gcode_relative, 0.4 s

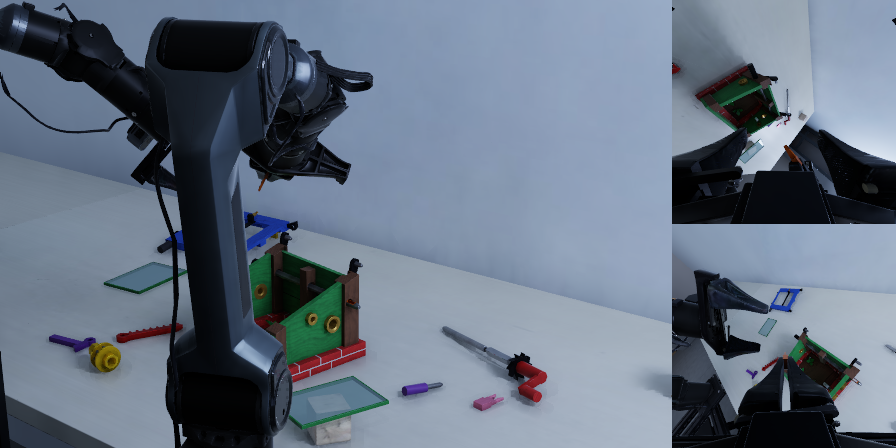R 318 -50 251, 45 69 -58, 59 -71 -38, 6. L 338 52 237, 48 -58 -65, 62 -31 73, 97. Camera -577 -894 577, 73 61 -31, 64 -77 0

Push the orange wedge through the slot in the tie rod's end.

T1 G91 G1 X21.5 Y-41.5 Z-52.0 A-27.2 B-7.0 C22.3 S0.0
T2 G91 G1 X14.8 Y-25.3 Z-42.5 A25.0 B-22.8 C-17.9 S99.5
